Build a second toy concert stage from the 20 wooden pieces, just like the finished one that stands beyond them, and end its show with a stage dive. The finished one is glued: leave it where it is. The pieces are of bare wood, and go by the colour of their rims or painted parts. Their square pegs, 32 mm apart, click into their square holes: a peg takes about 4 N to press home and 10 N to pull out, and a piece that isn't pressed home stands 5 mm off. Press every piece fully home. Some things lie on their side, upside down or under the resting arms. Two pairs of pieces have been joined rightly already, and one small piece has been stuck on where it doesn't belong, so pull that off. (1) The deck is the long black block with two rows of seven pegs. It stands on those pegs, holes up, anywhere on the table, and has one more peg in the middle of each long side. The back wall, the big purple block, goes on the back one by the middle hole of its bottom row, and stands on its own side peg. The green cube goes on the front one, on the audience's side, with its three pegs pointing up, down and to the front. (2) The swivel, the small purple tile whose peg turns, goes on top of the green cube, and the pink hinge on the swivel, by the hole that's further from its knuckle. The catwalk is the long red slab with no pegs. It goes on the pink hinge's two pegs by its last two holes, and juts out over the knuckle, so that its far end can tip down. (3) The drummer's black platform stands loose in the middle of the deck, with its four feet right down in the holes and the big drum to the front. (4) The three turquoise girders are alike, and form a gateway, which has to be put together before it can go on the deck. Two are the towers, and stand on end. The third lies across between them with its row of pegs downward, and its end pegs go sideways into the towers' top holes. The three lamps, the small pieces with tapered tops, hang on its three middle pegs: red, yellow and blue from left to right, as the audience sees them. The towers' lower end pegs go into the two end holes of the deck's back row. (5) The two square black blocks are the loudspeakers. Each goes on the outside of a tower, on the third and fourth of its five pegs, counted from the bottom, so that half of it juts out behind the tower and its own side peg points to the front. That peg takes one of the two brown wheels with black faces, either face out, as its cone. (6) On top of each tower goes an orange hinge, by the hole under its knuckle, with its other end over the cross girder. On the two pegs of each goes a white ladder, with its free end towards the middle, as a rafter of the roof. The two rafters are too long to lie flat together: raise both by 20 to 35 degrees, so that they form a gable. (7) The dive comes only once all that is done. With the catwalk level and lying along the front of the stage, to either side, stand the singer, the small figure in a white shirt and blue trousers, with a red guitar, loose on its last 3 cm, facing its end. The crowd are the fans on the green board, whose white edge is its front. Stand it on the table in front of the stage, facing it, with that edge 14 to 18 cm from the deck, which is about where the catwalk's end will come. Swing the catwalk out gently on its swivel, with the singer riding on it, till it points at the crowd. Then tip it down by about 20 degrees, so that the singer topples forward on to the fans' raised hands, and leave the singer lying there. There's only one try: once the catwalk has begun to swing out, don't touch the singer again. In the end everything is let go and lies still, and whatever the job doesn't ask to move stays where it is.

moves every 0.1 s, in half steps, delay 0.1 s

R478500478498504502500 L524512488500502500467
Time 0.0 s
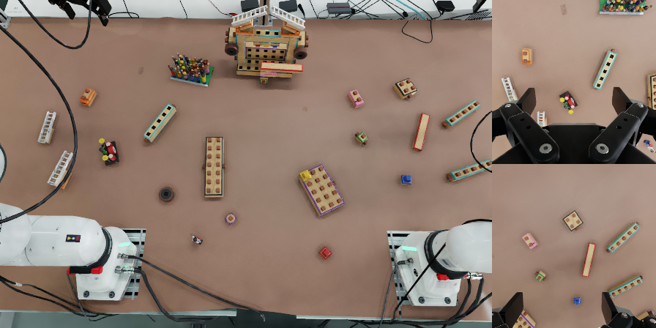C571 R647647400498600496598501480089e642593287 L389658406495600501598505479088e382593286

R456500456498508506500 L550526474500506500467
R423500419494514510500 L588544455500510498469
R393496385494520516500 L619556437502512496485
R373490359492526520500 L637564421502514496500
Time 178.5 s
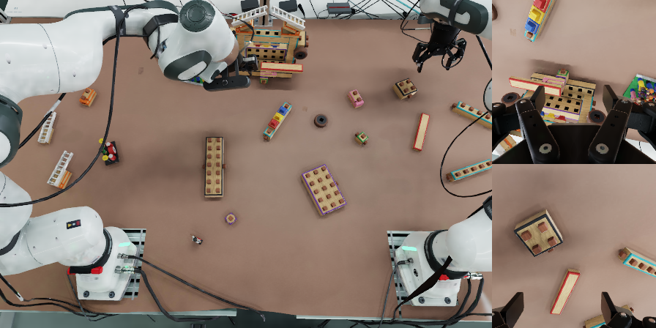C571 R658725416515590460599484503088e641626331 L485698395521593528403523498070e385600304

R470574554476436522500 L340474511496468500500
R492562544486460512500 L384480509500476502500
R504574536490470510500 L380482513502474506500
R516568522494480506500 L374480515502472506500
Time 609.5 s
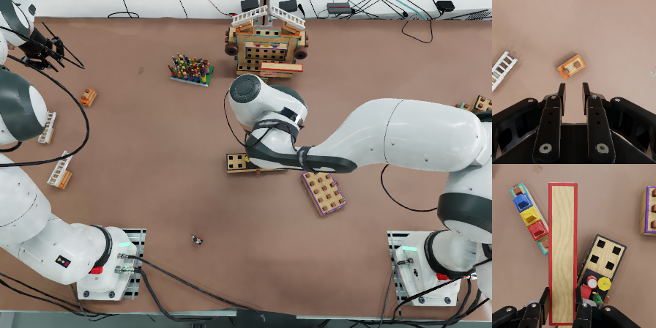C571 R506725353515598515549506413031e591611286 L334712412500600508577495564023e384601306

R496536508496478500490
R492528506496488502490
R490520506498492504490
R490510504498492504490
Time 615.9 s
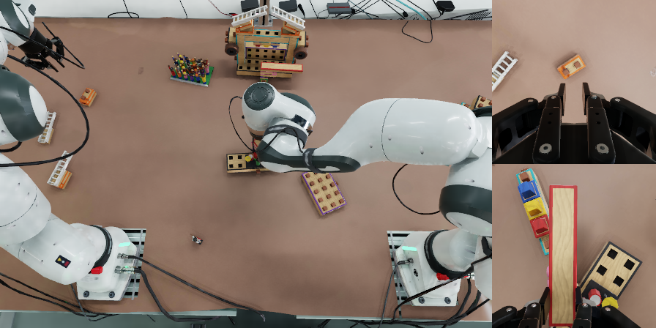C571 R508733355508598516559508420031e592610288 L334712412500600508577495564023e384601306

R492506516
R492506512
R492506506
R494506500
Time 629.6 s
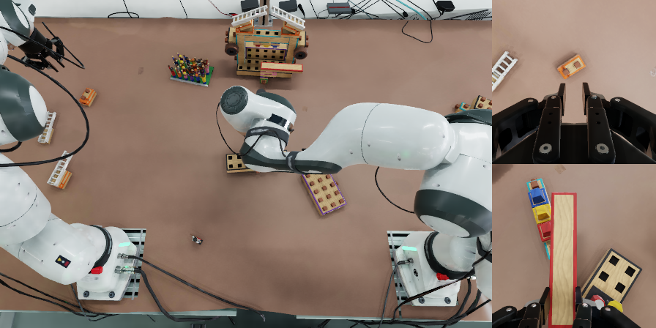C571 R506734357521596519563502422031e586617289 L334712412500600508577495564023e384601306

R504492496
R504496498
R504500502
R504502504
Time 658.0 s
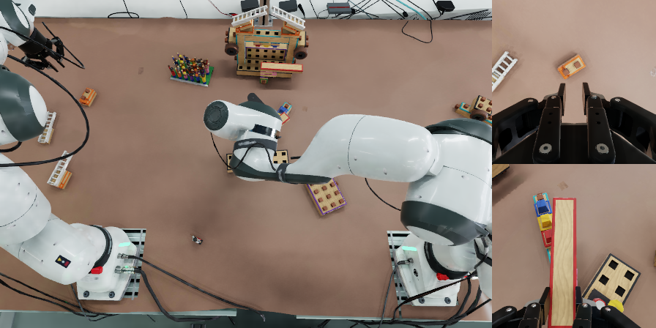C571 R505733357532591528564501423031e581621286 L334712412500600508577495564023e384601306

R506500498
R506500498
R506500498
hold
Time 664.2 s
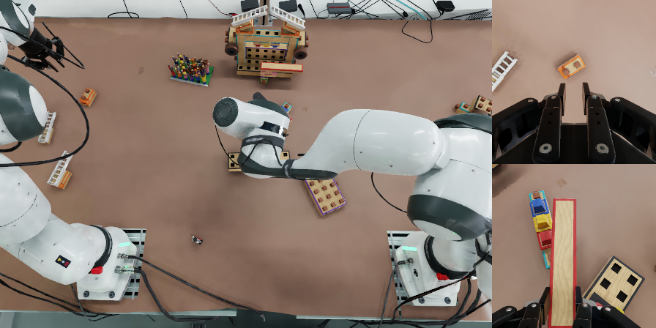C571 R508735357529592526565501424031e583619288 L334712412500600508577495564023e384601306

R510530482484504500490
R508530482486504494490
R506530482494504494490
R504532482498504498490
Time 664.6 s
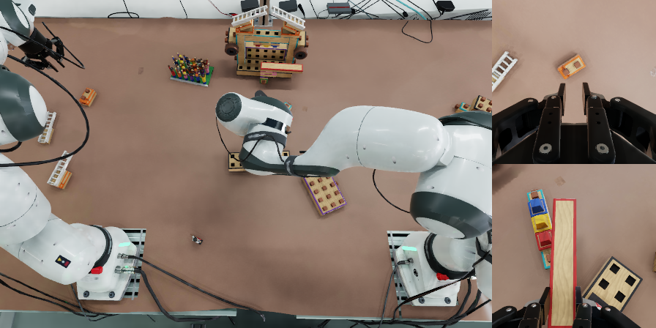C571 R509734357529593523565499424031e584618288 L334712412500600508577495564023e384601306

R498526488
R494518492
R492512494500504500490
R488508496
R488508496
R490508496
R490512496
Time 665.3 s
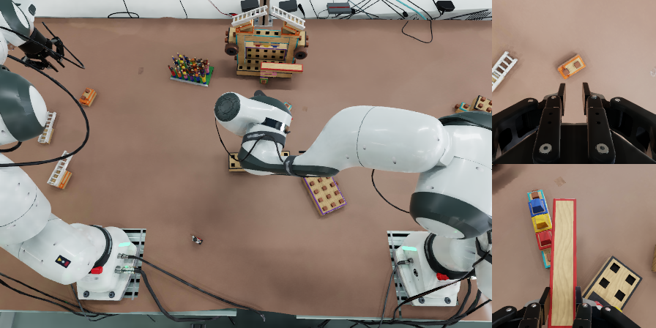C571 R508734357529593523565499424031e584618288 L334712412500600508577495564023e384601306

R492512494
R492514494
R492514494
R492514494
R492512496
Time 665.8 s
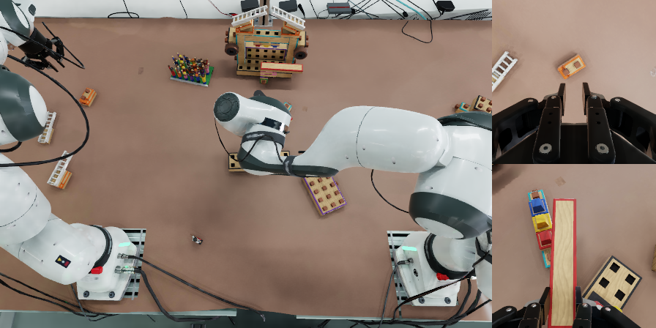C571 R508734357529593523565499424031e584618288 L334712412500600508577495564023e384601306

R494508496
R494508496
R496508496
R498508498
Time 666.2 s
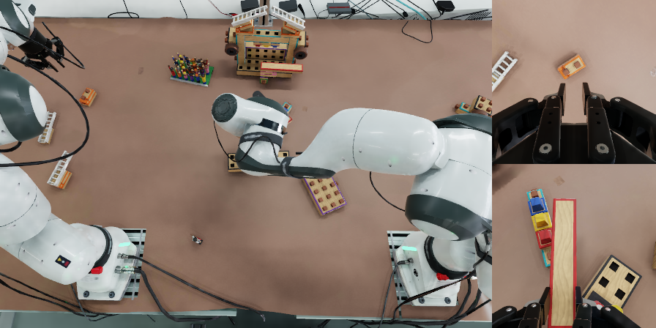C571 R508734357530593523564499423031e583619288 L334712412500600508577495564023e384601306

R498508498
R498506498
R498506498
R498506498
R498506498
R498506498
R498506498
R498506498
R498506498
R498506498
R500504496
R504504494502500502490
R508512492
R514520488502498500490
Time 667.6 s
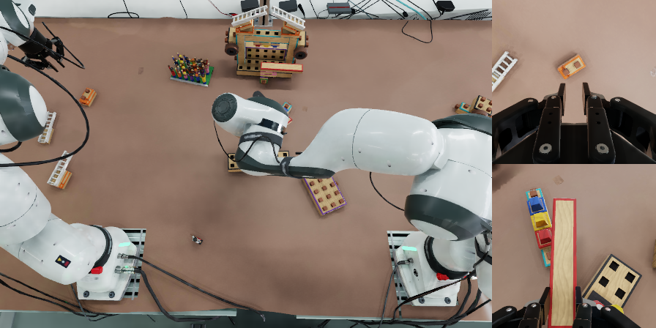C571 R508735357530593523563499423031e582619288 L334712412500600508577495564023e384601306

R518528486
R520532482500498498490
R522528484498498494490
R522530482498498490490
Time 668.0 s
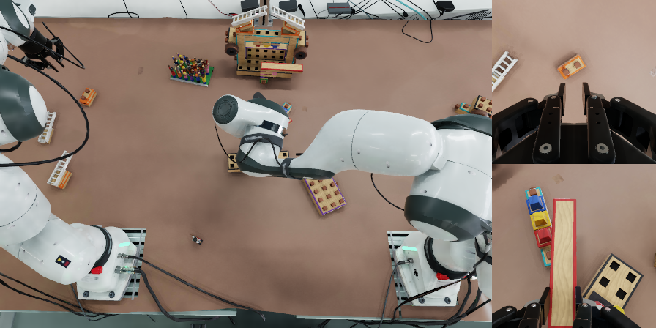C571 R508736357529593523563499423031e582619287 L334712412500600508577495564023e384601306

R522530482504498492490
R522530482508498492490
R524530482508498498490
R524532482506498506490
R524532484496498508490
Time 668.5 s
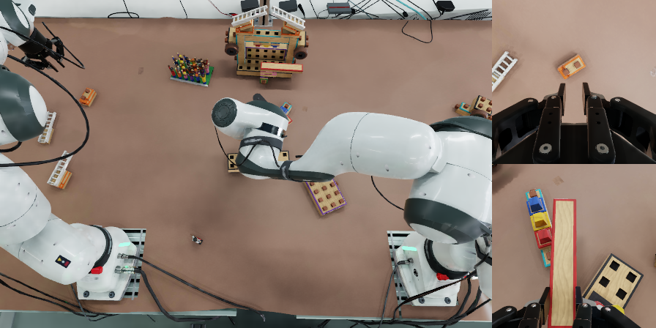C571 R508736357530592525563501422031e582619287 L334712412500600508577495564023e384601306

R524532484488498508490
R522532484484498500490
R522532484482496494490
R520530484488496488490
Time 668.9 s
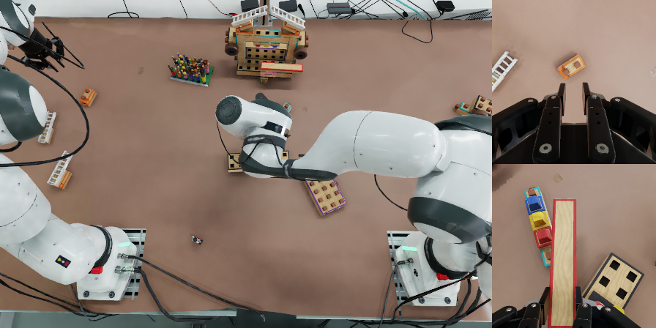C571 R508736357527593523562501422031e583618287 L334712412500600508577495564023e384601306

R520530482494496480490
R520530482500496484490
R520530482506496488490
R522530482502496494490
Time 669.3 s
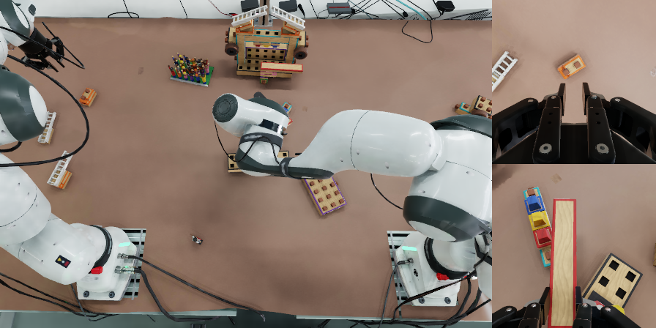C571 R508736357530593523563499422031e582620287 L334712412500600508577495564023e384601306

R524530482498496498490
R518520488
R510512492498496500490
R506504494
R502498498500496502490
R502498498
R502498498
R502498498
R502498498
R502498498
R502498498
R502498498
R502498498
R502498498
R502498498
R502498498
R502498498
R502498498
R504498496500500502490
R504500496500502502490
R504500496500508502490
R504500494500512502490
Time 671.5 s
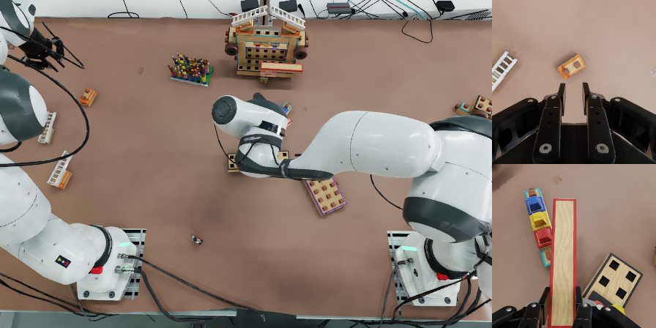C571 R508736357530593523562500421031e582620287 L334712412500600508577495564023e384601306

R504500494498516502490
R506500494498520500490
R506500494498520500490
R508500496498520498490
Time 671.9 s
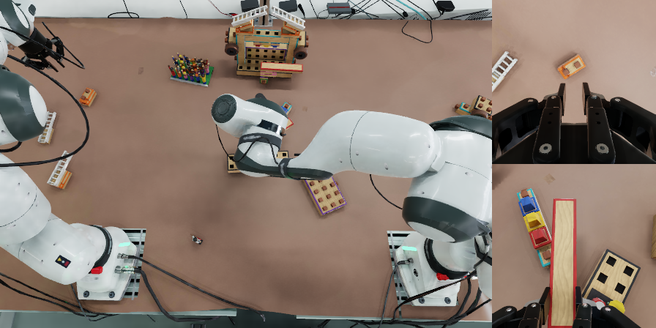C571 R508736356530593521556501417031e582620287 L334712412500600508577495564023e384601306

R508500498498520498490
R508500498498522498490
R508500496498522498490
R508500498498522498490
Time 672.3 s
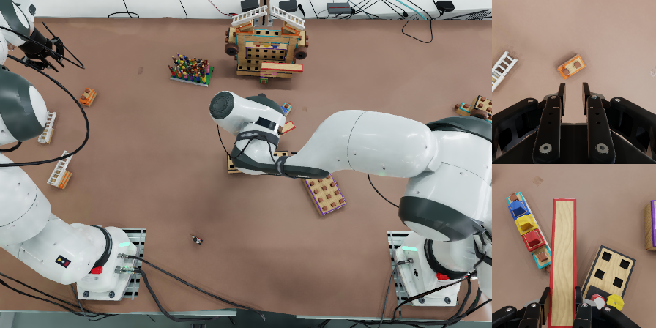C571 R508736355532593518546501411031e581621288 L334712412500600508577495564023e384601306

R508500498498520498490
R508500498498520498490
R508500498498522498490
R508500498498522498490
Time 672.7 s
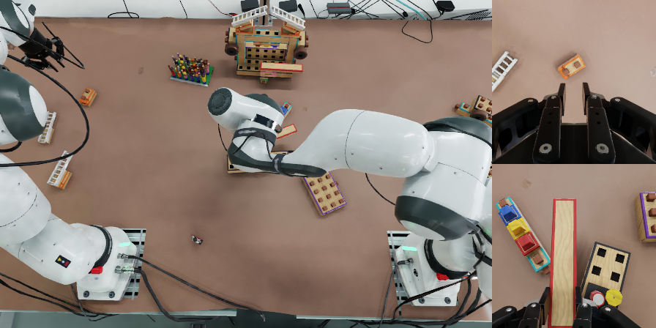C571 R508736355534593515537501407031e580623288 L334712412500600508577495564023e384601306

R508500498498522498490
R508500498498522498490
R508500498498520498490
R508500498496520498490
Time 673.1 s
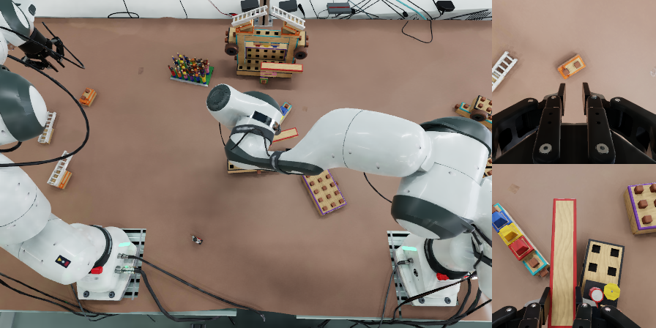C571 R508736355535593511527501404031e579624289 L334712412500600508577495564023e384601306

R508500498496518498490
R508500498496516498490
R508500498498512498490
R508500498498510498490
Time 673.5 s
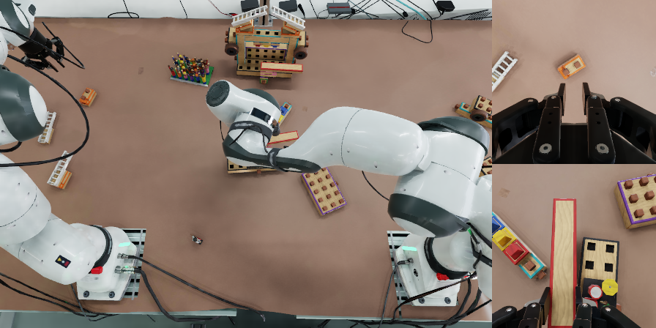C571 R508736354536593508519501402031e579625289 L334712412500600508577495564023e384601306

R508500500498508498490
R506500500498506498490
R506500500
R506500500
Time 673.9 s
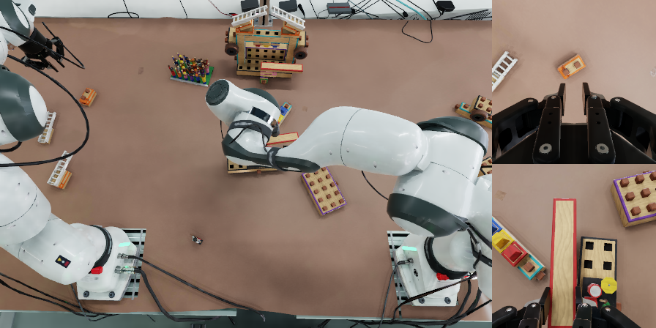C571 R508736354536593507516501401031e578625290 L334712412500600508577495564023e384601306

R508500500
R508500500
R508500500
R508500500
R508500500
R508500500
R508500500
R508500500
R508500500
R504498498498502498519
R500496496498502498519
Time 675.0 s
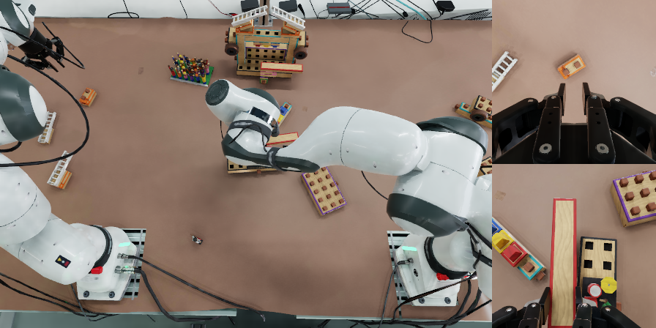C571 R508736354536593507516501401031e578626290 L334712412500600508577495564023e384601306

R500496496498502498519
R502494498498500498513
R506488506
R510480510
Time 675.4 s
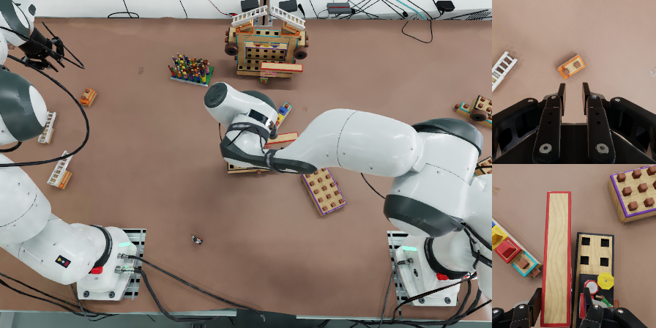C571 R507738352536593506516500401050e577627290 L334712412500600508577495564023e384601306

R510476510
R512474510
R514476510
R516480508
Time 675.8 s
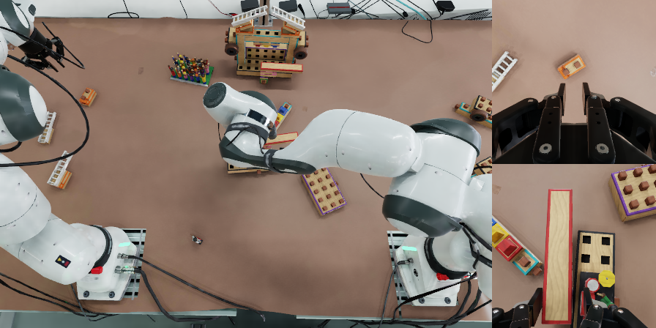C571 R506738353536593506515500401050e577627290 L334712412500600508577495564023e384601306

R514484504
R512486500
R508490496
R506494496
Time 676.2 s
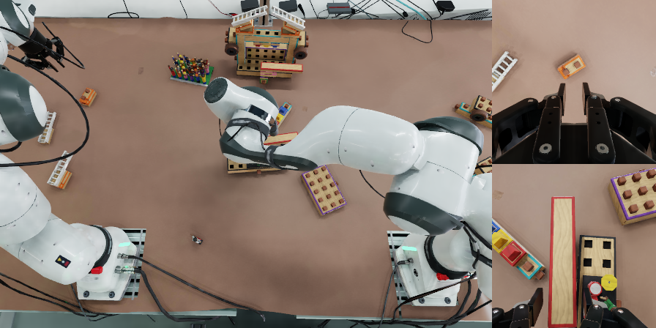C571 R508736354536593505514500401050e578627290 L334712412500600508577495564023e384601306

R506500498
R508502500
R508504500
R506502500
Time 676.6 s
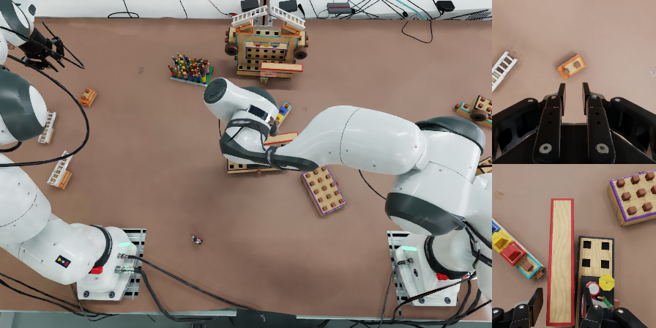C571 R508735353537593506515500401050e578626290 L334712412500600508577495564023e384601306

hold
hold
R496500502
R496502502
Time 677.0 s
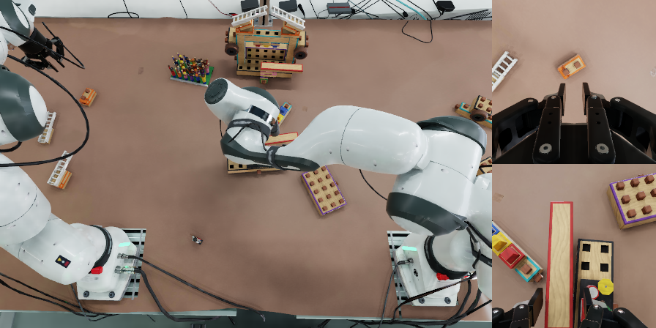C571 R509735353537593505515500401050e578626290 L334712412500600508577495564023e384601306

R496502502
R498504502
hold
hold
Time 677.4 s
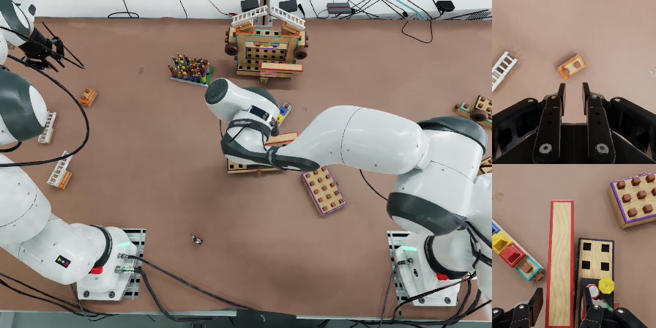C571 R508735353537593506516500401050e579625290 L334712412500600508577495564023e384601306

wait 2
R498474502500502500506
R496448504500502500506
R542444526502504504506
R588450547504506506500
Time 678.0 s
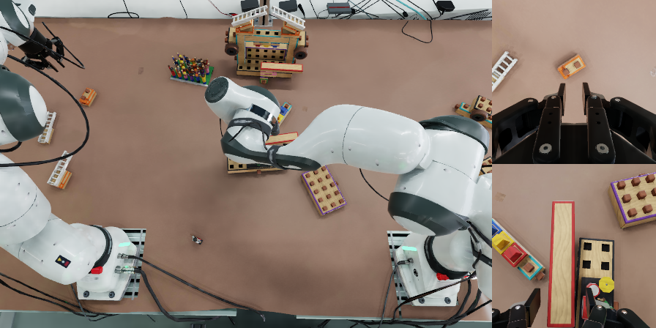C571 R508733354536593506515501401056e580624290 L334712412500600508577495564023e384601306

R633468565506510510500
R663484569506510512500
R675492563504512514500
R676494555504512516500
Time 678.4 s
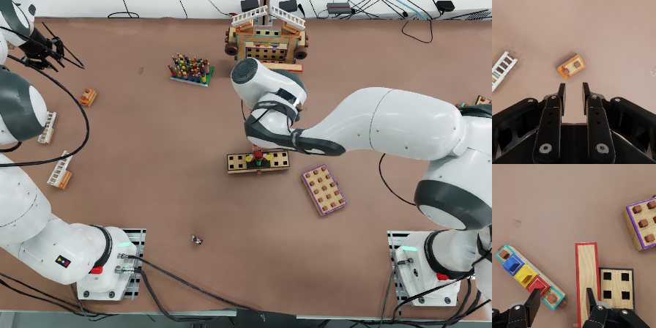C571 R524729366532595508511505401056e589614291 L334712412500600508577495564023e384601306

R672494545506512518500
R670492541506512518500
R670490531506512520500
R670488525506514520500
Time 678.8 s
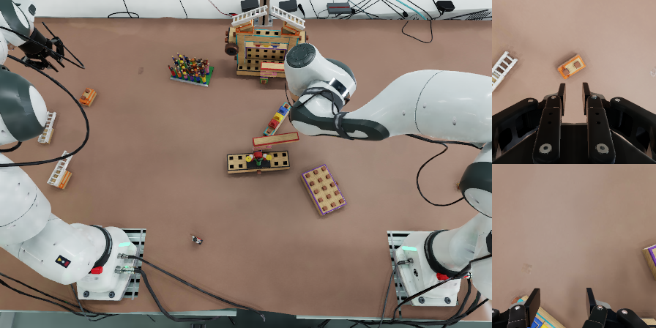C571 R550729376524597510505509400056e604604291 L334712412500600508577495564023e384601306

R672488521508514522500
R672486519508516522500
R672486517508516524500
R670484519506516524500
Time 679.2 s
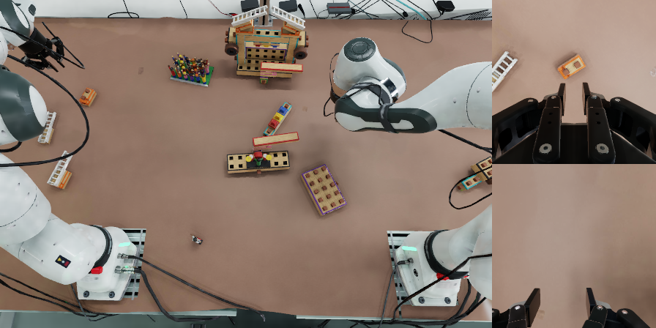C571 R576730381515598512497513401056e619597289 L334712412500600508577495564023e384601306

R670484521506516526500
R668482523506516526500
R664484521506518528500
R660484521506520530500
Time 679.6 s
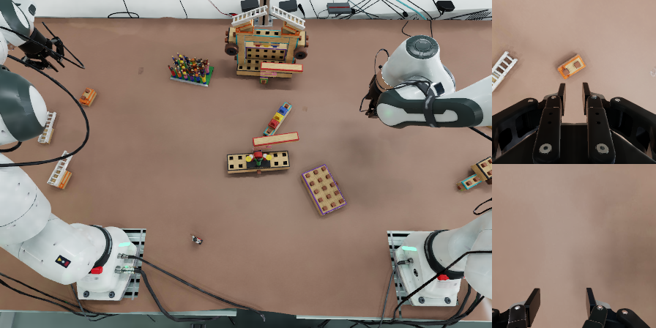C571 R607729385505599515489515402056e633593286 L334712412500600508577495564023e384601306

R660484519506520530500
R660484519506520530500
R662482519504520528500
R662482519506520528500
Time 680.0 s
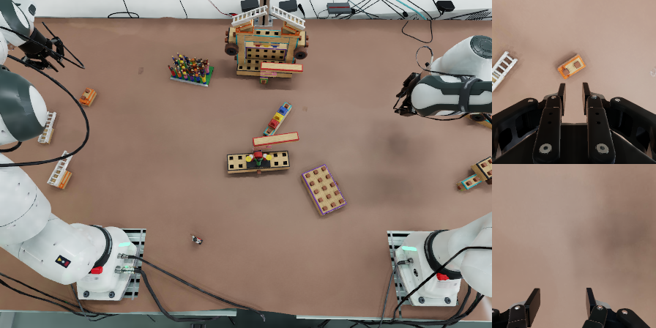C571 R630730387495598516480515403056e641592284 L334712412500600508577495564023e384601306

R662482521506520528500
R662482523504520528500
R664480529502520528500
R672480539502518524500
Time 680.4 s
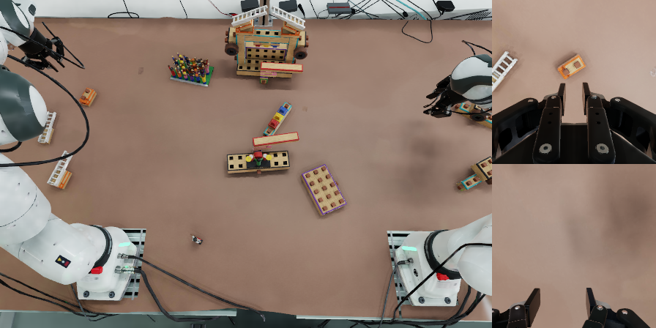C571 R657729385480596520468513406056e645593285 L334712412500600508577495564023e384601306

R680490543502518520500
R686500543500516518500e485544618
R688514534500516514500e495554632
R686522525498514516500
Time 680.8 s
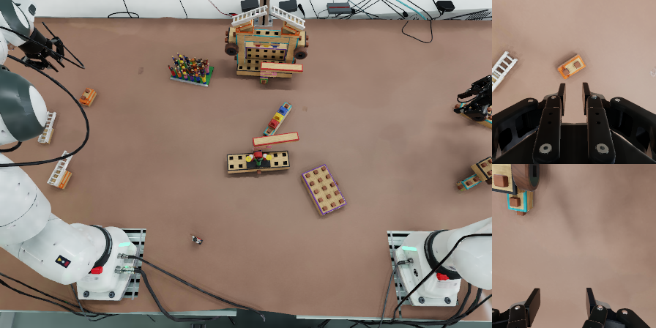C571 R679727385471593523461510409056e647595291 L334712412500600508577495564023e384601306

R680532517498512516500
R678536513498512516500
R676538513500510514500
R674540513500510512500
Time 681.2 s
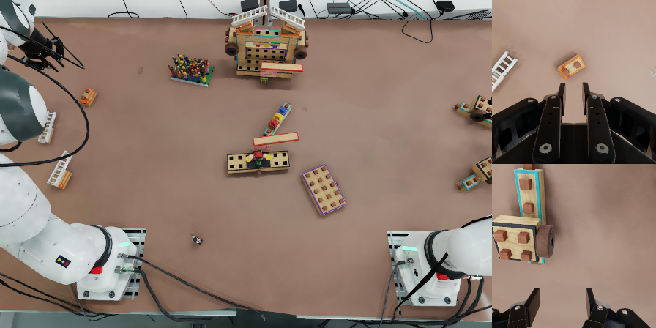C571 R708731380463590524453504412056e653603306 L334712412500600508577495564023e384601306

R654542517500506510500
R634544523502506510500
R588556537502502508500
R552564544
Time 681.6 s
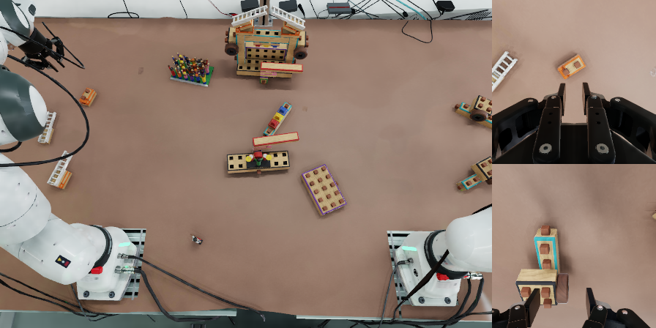C571 R728737376459588525449501414056e663614316 L334712412500600508577495564023e384601306

R526550548
R514530546
R514508542
R516496538
